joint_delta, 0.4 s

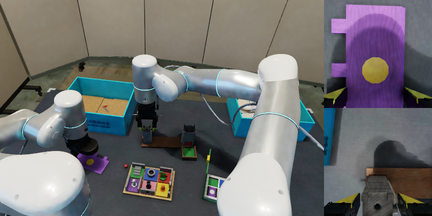R joints -114 26 0 83 -75 18 140, 766 96 99, 0 0 -100, 7 -100 0, 52. L joints 93 87 26 105 98 25 -5, 625 387 13, 0 0 -100, -96 28 0, 76. Camera 15 -3 911, 75 3 -66, 7 -100 4

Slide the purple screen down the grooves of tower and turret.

R505527531524488477429498 L500500500500500500500492
